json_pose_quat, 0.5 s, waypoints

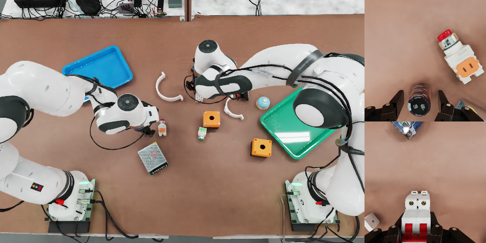R 463 -55 45, 0 1 -100, 1 -100 -1, 38. L 254 214 28, 0 1 -100, -50 -87 -1, 57. Camera -76 2 1064, 35 3 -94, 1 -100 -3
{"right": {"position": [0.463, -0.055, 0.045], "rotation": [0.003, -1.000, -0.007, 0.002], "gripper": 0.038}, "left": {"position": [0.254, 0.214, 0.028], "rotation": [0.003, -0.966, 0.257, 0.000], "gripper": 0.057}}

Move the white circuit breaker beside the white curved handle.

{"right": {"position": [0.462, -0.055, 0.045], "rotation": [-0.002, -1.000, -0.004, 0.002], "gripper": 0.056}, "left": {"position": [0.254, 0.214, 0.027], "gripper": 0.016}}
